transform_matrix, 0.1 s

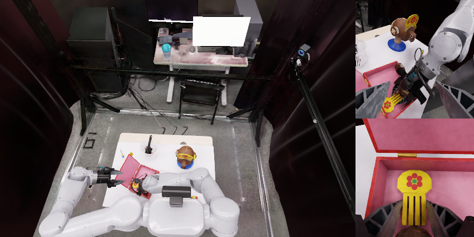R 240 278 92, 16 48 -86, 95 -33 0, 31. L 228 340 319, 20 -82 -54, -81 -45 38, 64. Camera -105 -16 1518, 54 3 -84, 4 -100 -1
right matrix: 0.282 0.945 0.164 0.240 0.816 -0.327 0.476 0.278 0.504 -0.001 -0.864 0.092; gripper: 0.031
left matrix: 0.550 -0.810 0.202 0.228 -0.364 -0.450 -0.815 0.340 0.752 0.375 -0.543 0.319; gripper: 0.064

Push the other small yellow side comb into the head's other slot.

right matrix: 0.284 0.944 0.166 0.240 0.816 -0.329 0.476 0.278 0.504 0.001 -0.864 0.092; gripper: 0.000
left matrix: 0.549 -0.812 0.198 0.208 -0.367 -0.447 -0.816 0.322 0.751 0.375 -0.543 0.319
